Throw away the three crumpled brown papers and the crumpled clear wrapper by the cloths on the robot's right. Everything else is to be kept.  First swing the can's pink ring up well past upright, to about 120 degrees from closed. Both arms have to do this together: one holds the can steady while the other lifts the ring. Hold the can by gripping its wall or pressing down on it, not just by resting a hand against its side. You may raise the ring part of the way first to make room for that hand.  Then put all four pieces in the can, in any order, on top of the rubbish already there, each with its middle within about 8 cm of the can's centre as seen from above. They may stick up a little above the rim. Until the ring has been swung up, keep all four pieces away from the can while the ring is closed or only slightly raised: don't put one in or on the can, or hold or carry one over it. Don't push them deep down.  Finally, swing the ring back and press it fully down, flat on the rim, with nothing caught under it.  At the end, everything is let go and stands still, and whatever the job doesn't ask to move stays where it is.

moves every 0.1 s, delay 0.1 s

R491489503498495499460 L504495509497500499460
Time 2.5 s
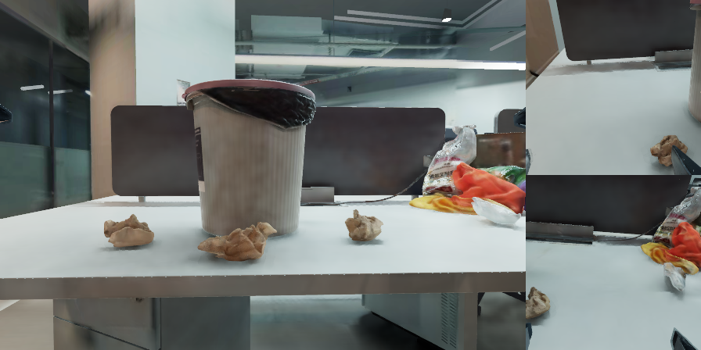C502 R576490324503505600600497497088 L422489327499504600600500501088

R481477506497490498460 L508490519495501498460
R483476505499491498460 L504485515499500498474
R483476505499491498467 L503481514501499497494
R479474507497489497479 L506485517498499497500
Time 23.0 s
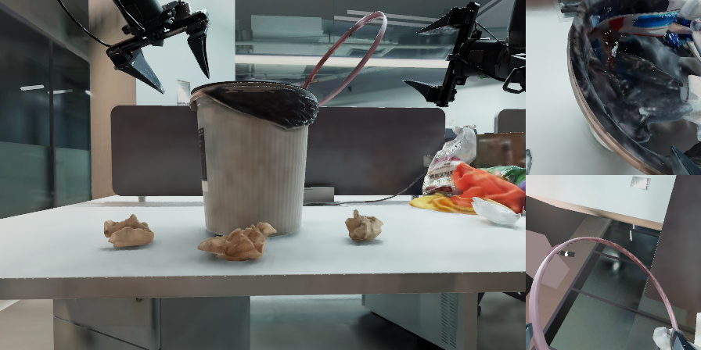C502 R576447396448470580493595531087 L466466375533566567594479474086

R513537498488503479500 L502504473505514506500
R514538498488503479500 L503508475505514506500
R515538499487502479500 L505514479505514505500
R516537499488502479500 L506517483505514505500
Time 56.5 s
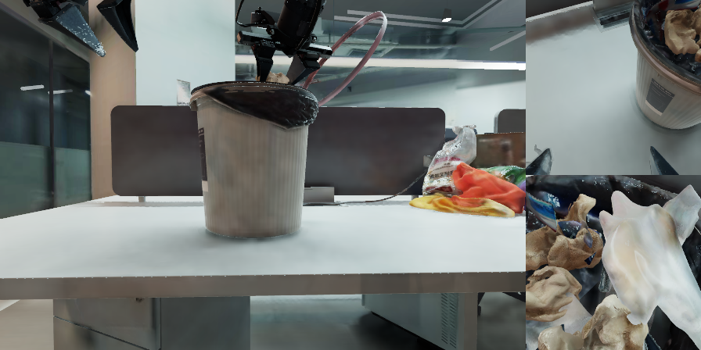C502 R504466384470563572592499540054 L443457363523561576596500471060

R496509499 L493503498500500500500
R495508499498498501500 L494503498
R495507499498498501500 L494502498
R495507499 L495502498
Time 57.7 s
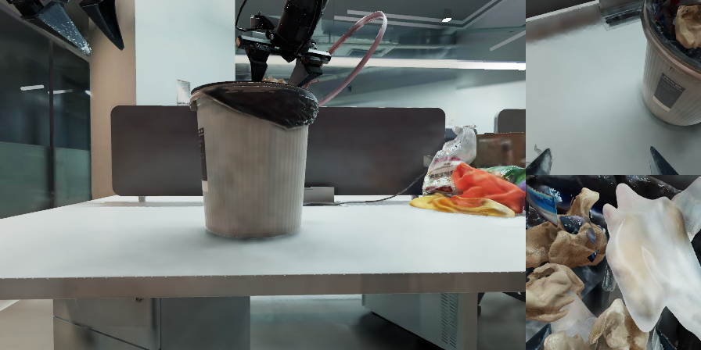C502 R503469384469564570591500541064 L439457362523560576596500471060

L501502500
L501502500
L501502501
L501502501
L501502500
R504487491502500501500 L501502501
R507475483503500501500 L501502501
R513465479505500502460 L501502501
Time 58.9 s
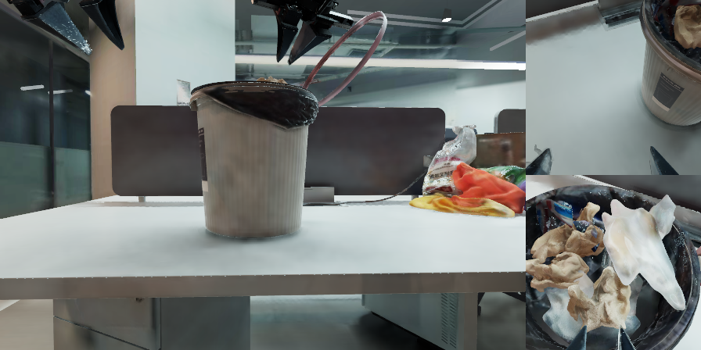C502 R511456374466558574591501541011 L439457362523560576596500471060

R534487491505500501500
R534488492505500501500
R534488493505499502500
R534488496505499502500
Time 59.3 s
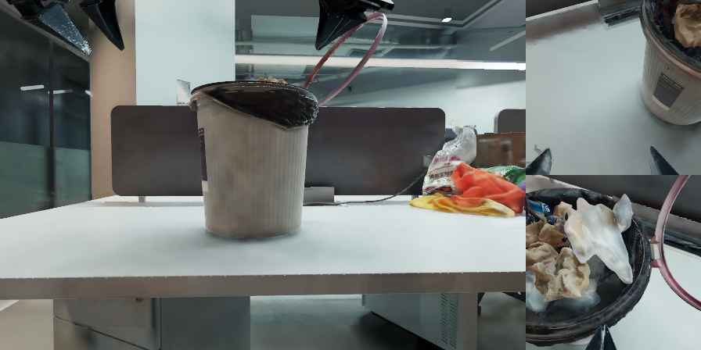C502 R524452370467553578592501539000 L439457362523560576596500471060

R534488499505499502500
R533489503505499501500
R533490506505499501500
R533491510505499501500
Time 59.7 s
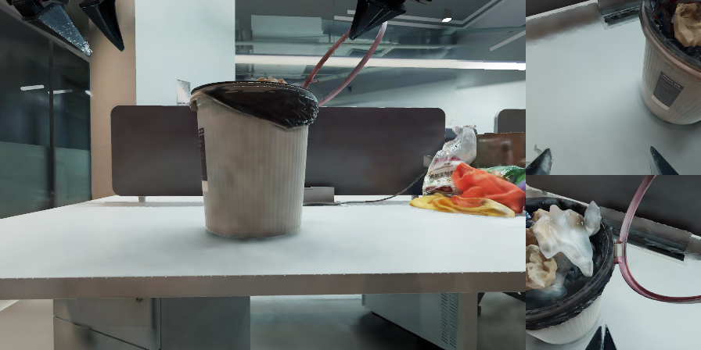C502 R538448370466548581592502538000 L439457362523561576596500471060

R532491512505499501500
R531490514505499501500
R530491516505499501500
R530491517505499501500
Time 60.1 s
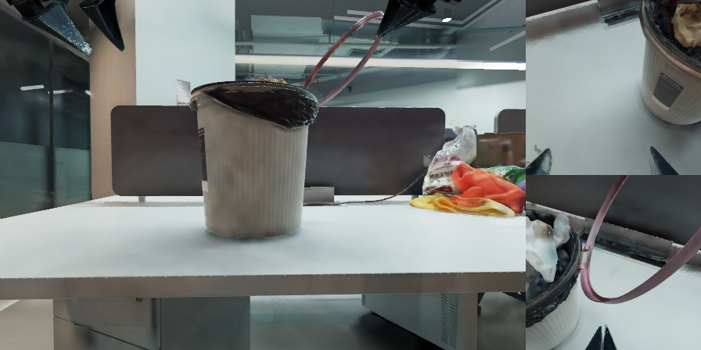C502 R552445375465542584593502537000 L439457362523560576596500471060

R530491517505499501500
R529490518505499501500
R527491519505499501500
R516493513504498501500
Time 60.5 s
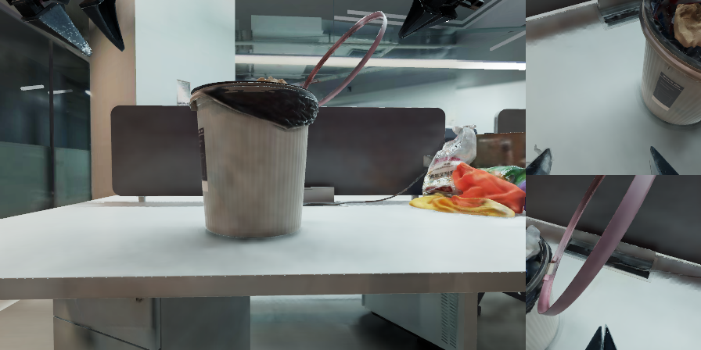C502 R564442382465537586593502537000 L439457362523560576596500471060

R507495515503498500500
R503495519
R503497520502499500500
R502499514
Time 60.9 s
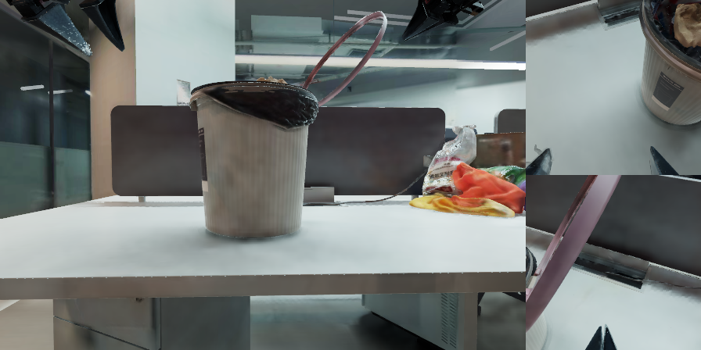C502 R567441388464534587593502538000 L439457362523560576596500471060

R500498511
R498497510
R497498509
R497500508
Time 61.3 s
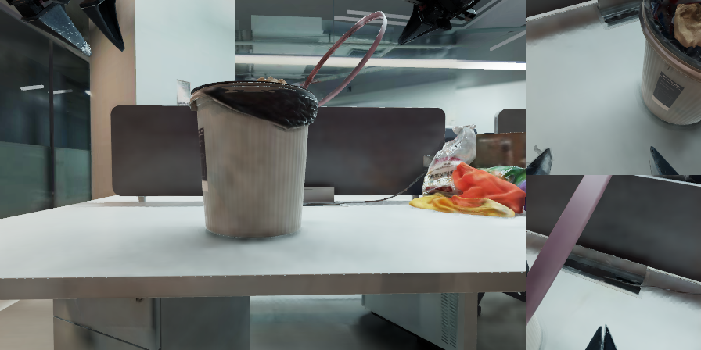C502 R568440393463533587592502538000 L439457362523560576596500471060

R498500508
R499501508
R499501508
R500501505
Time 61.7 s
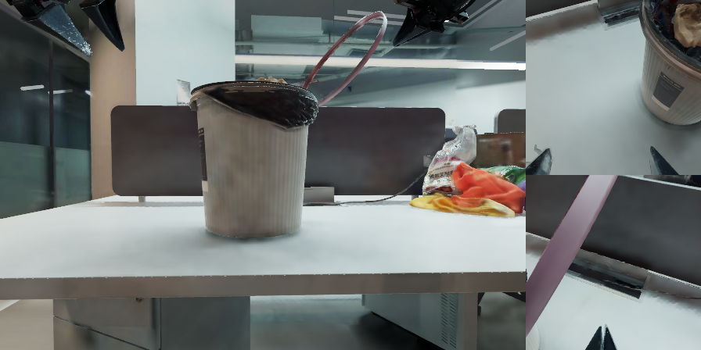C502 R566440396463533587592501539000 L439457362523560576596500471060

R500501502
hold
hold
R495497498
R488493495
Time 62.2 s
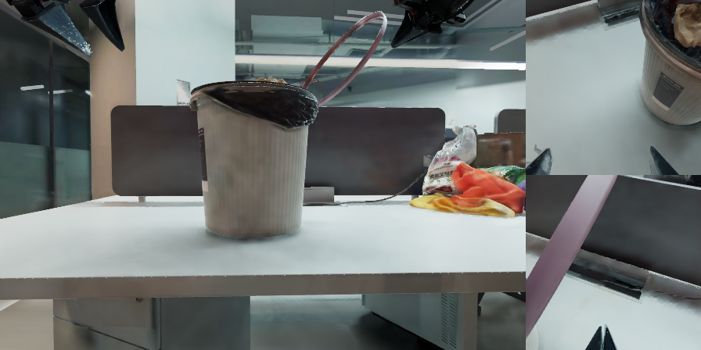C502 R566440396463533587592501538000 L439457362523560576596500471060

R482487492
R480482490
R478479488
R474481487
